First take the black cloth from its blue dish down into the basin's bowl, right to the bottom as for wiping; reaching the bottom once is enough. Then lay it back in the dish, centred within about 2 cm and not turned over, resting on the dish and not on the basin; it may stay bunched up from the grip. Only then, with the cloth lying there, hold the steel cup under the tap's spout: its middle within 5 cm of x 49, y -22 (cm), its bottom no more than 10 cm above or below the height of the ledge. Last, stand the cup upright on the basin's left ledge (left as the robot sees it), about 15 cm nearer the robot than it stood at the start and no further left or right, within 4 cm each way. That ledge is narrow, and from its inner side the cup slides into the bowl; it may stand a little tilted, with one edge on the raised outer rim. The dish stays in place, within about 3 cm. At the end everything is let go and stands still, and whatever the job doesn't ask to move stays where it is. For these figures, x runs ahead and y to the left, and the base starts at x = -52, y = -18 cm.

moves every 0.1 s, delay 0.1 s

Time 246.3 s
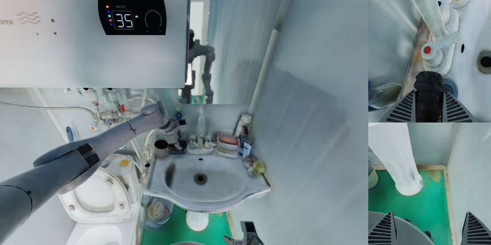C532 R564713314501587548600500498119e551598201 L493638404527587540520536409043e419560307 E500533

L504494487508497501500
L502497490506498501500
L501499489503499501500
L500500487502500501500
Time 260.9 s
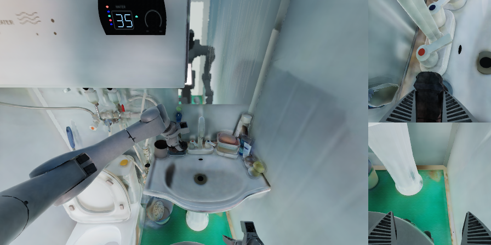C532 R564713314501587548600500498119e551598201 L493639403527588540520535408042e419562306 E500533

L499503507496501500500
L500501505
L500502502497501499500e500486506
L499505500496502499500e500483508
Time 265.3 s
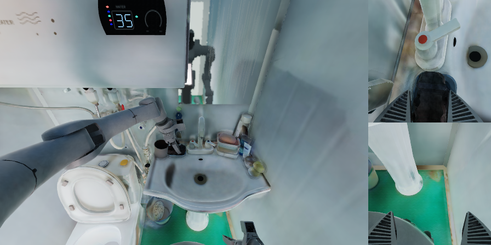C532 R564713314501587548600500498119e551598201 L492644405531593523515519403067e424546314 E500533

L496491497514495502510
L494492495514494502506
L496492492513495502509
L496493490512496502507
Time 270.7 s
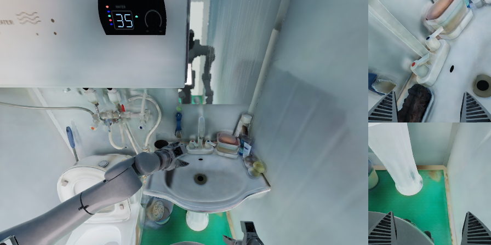C532 R564713314501587548600500498119e551598201 L498631380543554572546555431111e399584264 E500533

L487504486496489475500e497516442
L469502489497485476500e497510439
L454502491497482477500e497505439
L443503491498481480500e498500443
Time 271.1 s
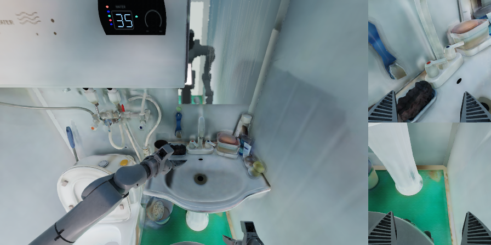C532 R564713314501587548600500498119e551598201 L485628379543539581576533444111e397588243 E500533

L438505491499482484500e498495449
L442506490498484487500e498493458
L452506490498487491500e499493468
L471505492499492495500e500495480
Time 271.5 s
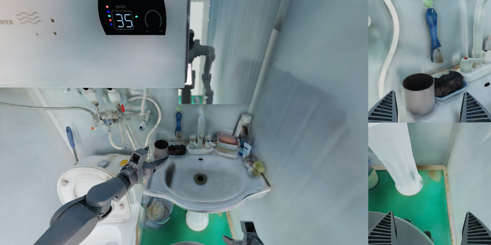C532 R564713314501587548600500498119e551598201 L460627377529533590592517464111e396587227 E500533

L490504495499497497500e500498491
L499502498
hold
hold
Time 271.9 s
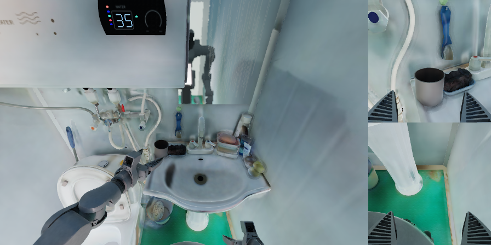C532 R564713314501587548600500498119e551598201 L458628376528533590593514466111e396586223 E500533

hold
L501502505
L503504510
L505504513
L505503514
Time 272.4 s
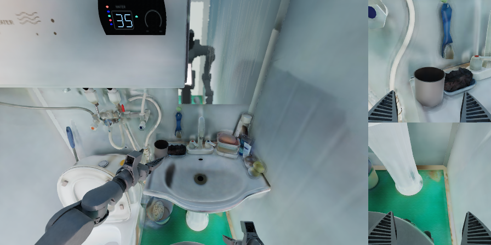C532 R564713314501587548600500498119e551598201 L459630379528533590593514466111e397587226 E500533

L504503515
L504503515
L504503515
L504503515
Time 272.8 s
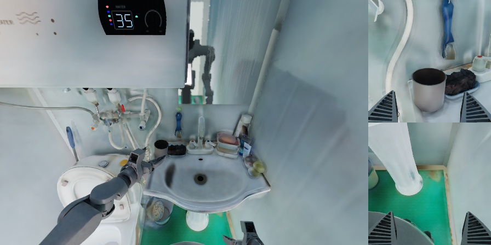C532 R564713314501587548600500498119e551598201 L460632384528533590593514466111e399590231 E500533

L504504515501499501500
L503502511
L502501511501500500495
L502501512501500500495
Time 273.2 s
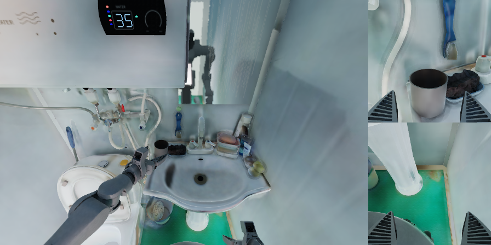C532 R564713314501587548600500498119e551598201 L462634389527532591593514467109e401592236 E500533

L503501512
L504501512
L504501511
L503500509
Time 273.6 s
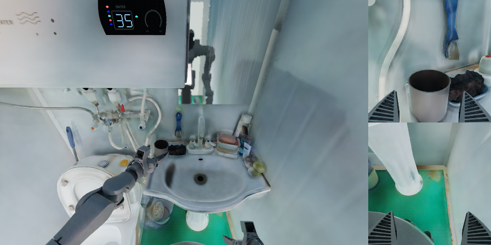C532 R564713314501587548600500498119e551598201 L463636393527532591594514467106e402593239 E500533

L503500508
L503500508
L503499507
L502499506
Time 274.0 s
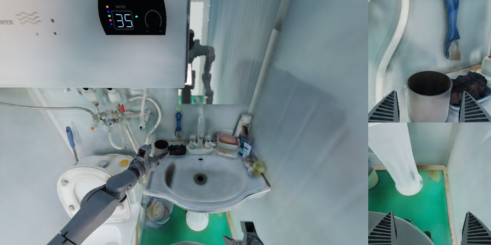C532 R564713314501587548600500498119e551598201 L463637396527532591594514467106e404594242 E500533

L502500504
L502500504
L502500505
L502499505
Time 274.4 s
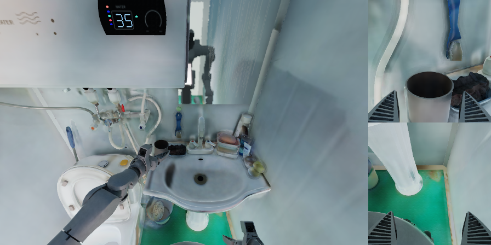C532 R564713314501587548600500498119e551598201 L464637397527532591594514467106e404594243 E500533

L502499504
L503499504
L502499503
L502499503
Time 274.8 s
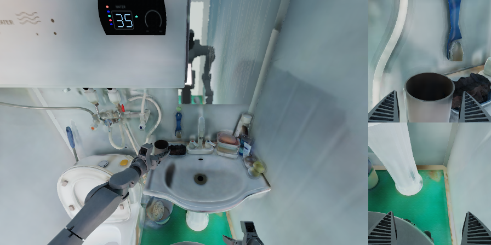C532 R564713314501587548600500498119e551598201 L464637398527532591594514467106e405595245 E500533

L502500503
L502499503
L502499503
L502500503
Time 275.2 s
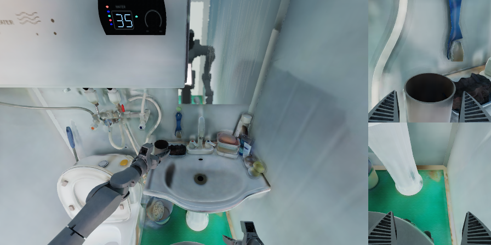C532 R564713314501587548600500498119e551598201 L464638399527532591594514468106e405595245 E500533

L502500503
L502499503
L502499503
L502499503
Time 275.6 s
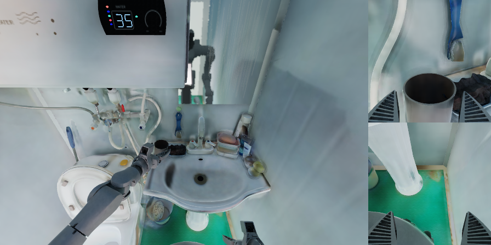C532 R564713314501587548600500498119e551598201 L465638400527532591594514468106e405595246 E500533

L502499503
L502499502500500501495
L501499501500500501495
L501498501500500500490
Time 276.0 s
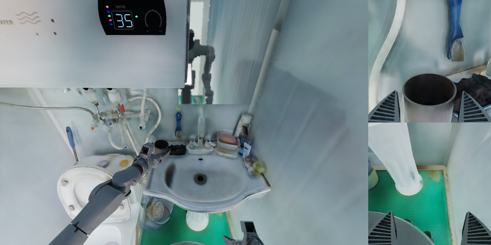C532 R564713314501587548600500498119e551598201 L465639401527533591594514468100e406595247 E500533

L501497501500501500490
L501498501500501500490
L500498501501500500490
L500498500501500500490
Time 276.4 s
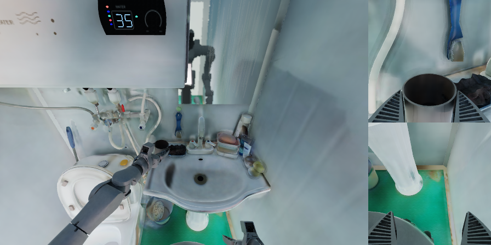C532 R564713314501587548600500498119e551598201 L465638401527532591593514467086e406595247 E500533

L500499500500500501490
L500499500500500501495
L501498500500500500495
L501499501500500500495
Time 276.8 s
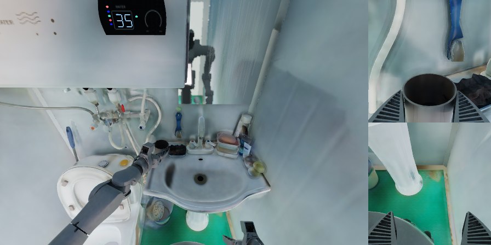C532 R564713314501587548600500498119e551598201 L465638401527532591593514467086e406595247 E500533

L501499501500500501505
L500498501
hold
hold
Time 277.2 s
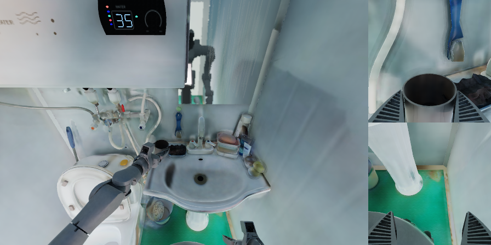C532 R564713314501587548600500498119e551598201 L465638401527533591593514467086e406595247 E500533

hold
hold
L500493498
L500487496
L500490497
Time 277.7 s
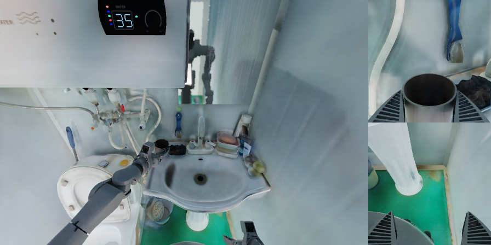C532 R564713314501587548600500498119e551598201 L465636401527532591593515467086e405595247 E500533

L501495492500501498500
L501495488
L502495485
L502495485500501498500
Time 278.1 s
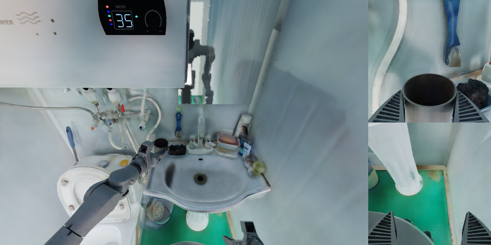C532 R564713314501587548600500498119e551598201 L466633397528532591593514467086e404594243 E500533

L501497487
L502498487499501498500
L502498486
L502499486500501498500
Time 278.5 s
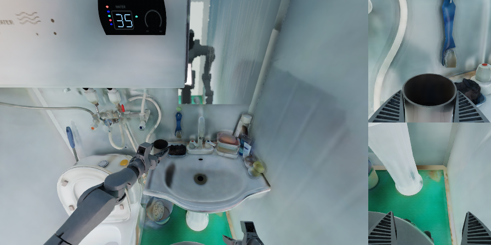C532 R564713314501587548600500498119e551598201 L466631392529531590593512466086e403593239 E500533

L502500487
L502499488
L502498489500501498500
L501498491
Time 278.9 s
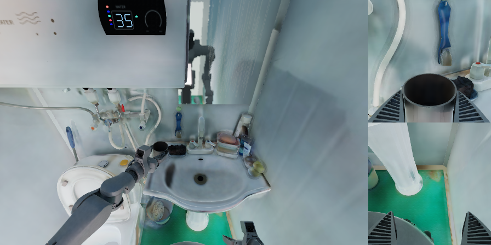C532 R564713314501587548600500498119e551598201 L466631388530531590593510465086e402593235 E500533

L502499491
L502499492500500498500
L501499493
L501498494
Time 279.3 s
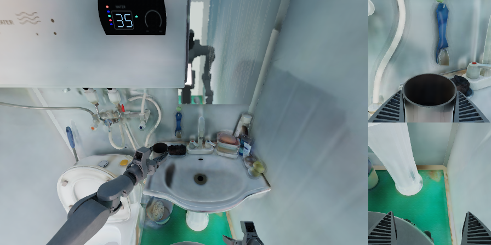C532 R564713314501587548600500498119e551598201 L466631385531530590593509465086e401592232 E500533

L501498495
L501498495500501499500
L501499495
L501499495
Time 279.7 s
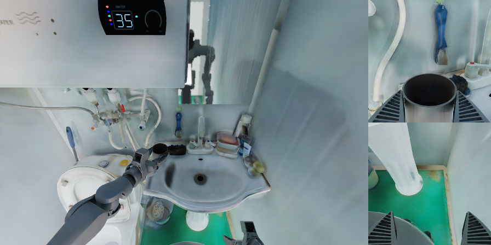C532 R564713314501587548600500498119e551598201 L466630383531530590593508465086e401591231 E500533

L502499496
L502498496500500498500
L501498496
L501498497
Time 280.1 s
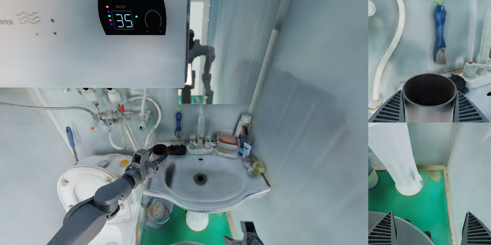C532 R564713314501587548600500498119e551598201 L466630382532530590593508465086e401591229 E500533

L501498497
L501498497
L501499497
L501499497
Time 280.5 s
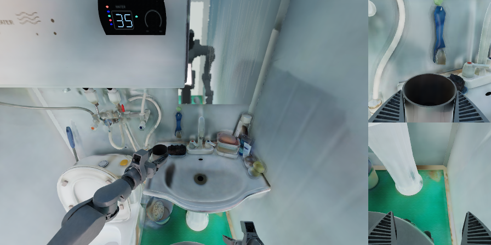C532 R564713314501587548600500498119e551598201 L467630381532530590593507464086e401591228 E500533

L501498497
L500498497
L500498497500501499500
L500498497
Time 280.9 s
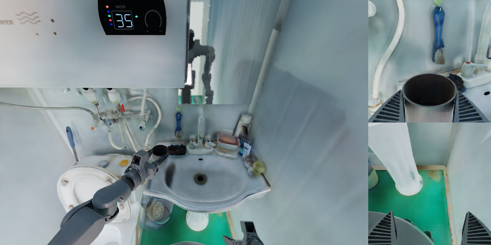C532 R564713314501587548600500498119e551598201 L467630380532530590593507464086e400591228 E500533

L501499498
L502499499
L501499499
hold
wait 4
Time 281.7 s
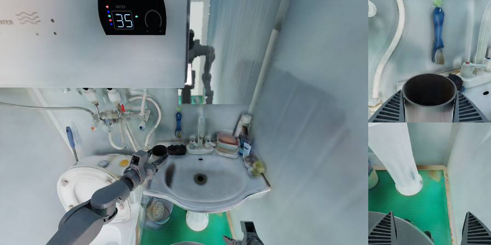C532 R564713314501587548600500498119e551598201 L467630380533530590593507464086e401591228 E500533

hold
L509504501499500499500e505505503
L534514503498500497500e518516512
L567521506498500496500e534527524
L594515508500502496500e546531534
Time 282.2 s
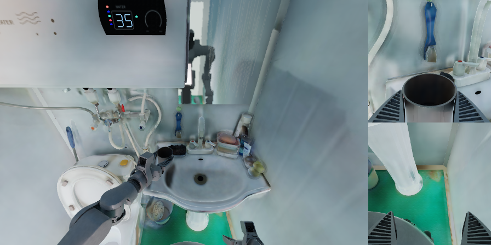C532 R564713314501587548600500498119e551598201 L482636379535531588593502463086e407595232 E500533

L606500507502505497500e550527539
L597486504503505498500e545519536
L565483504503503499500e531511526
L526489505e514504512
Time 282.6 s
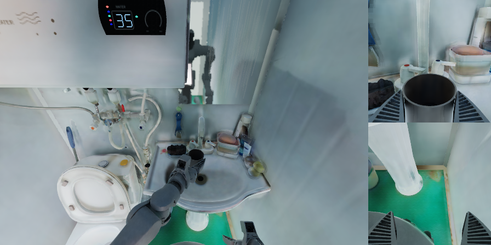C532 R564713314501587548600500498119e551598201 L521635379542528586590500456086e422604243 E500533

L503497504
hold
hold
hold
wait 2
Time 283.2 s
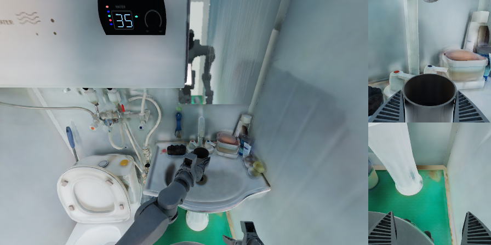C532 R564713314501587548600500498119e551598201 L521634380542527586590500456086e424604244 E500533

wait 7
L483503498500498501500e493498492
L440511492499492504500e477493472
L394515480499487508500e459482450
L378509464499487512500e448469437
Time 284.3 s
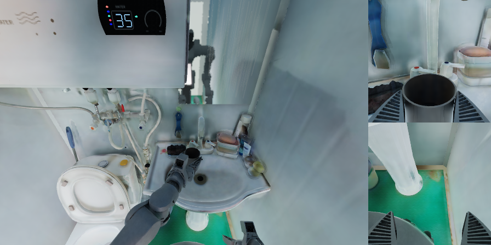C532 R564713314501587548600500498119e551598201 L496636379530529591594506467086e416600236 E500533

L391497455500490514500e448459439
L423488457501495512500e457457452
L460490468500499508500e472468471
L489497483e488485488
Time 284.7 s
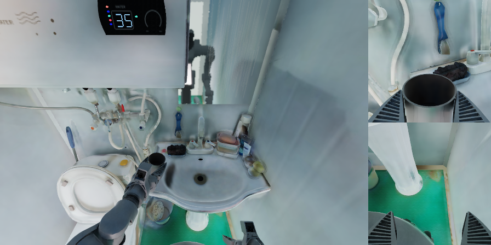C532 R564713314501587548600500498119e551598201 L461631365514531594595523478086e401589218 E500533

L501501493
L501500498
hold
hold
L502500499
L502500499
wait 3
L501502499
L501505499
L500506499
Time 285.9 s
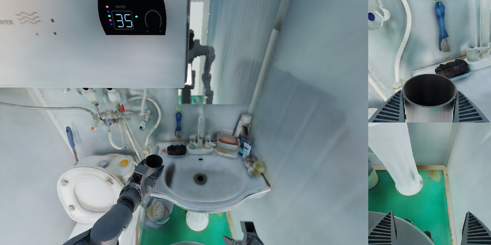C532 R564713314501587548600500498119e551598201 L461632364515532594595523477086e399586216 E500533

L499504500
L500503500
L500504500
L500504501
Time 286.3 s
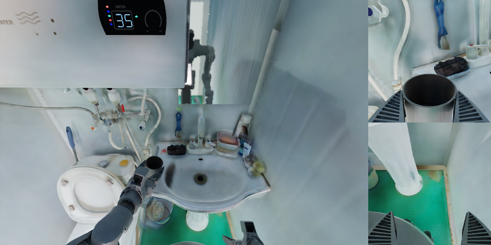C532 R564713314501587548600500498119e551598201 L461635363515532594595523477086e399586216 E500533

L500503501
L499501501
L499501501
L500501501
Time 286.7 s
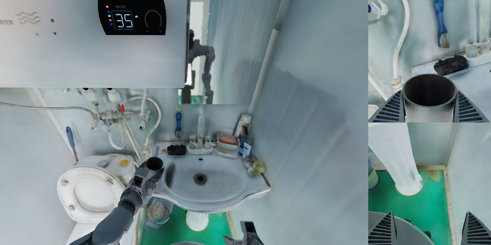C532 R564713314501587548600500498119e551598201 L461636363515532594595523477086e399586216 E500533

L500502501
L500501501
L500501501
L501502501
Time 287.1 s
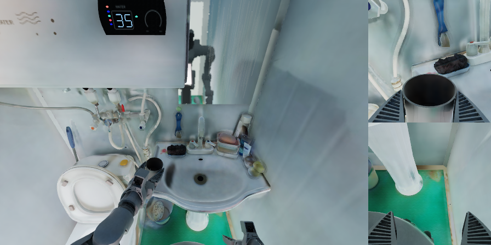C532 R564713314501587548600500498119e551598201 L461637363515532594595523477086e399587217 E500533

hold
L500501501
L500501501
hold
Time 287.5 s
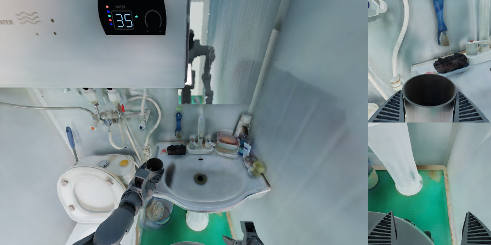C532 R564713314501587548600500498119e551598201 L461638363515532594595523477086e400587217 E500533

L500501501
hold
L500500501
hold
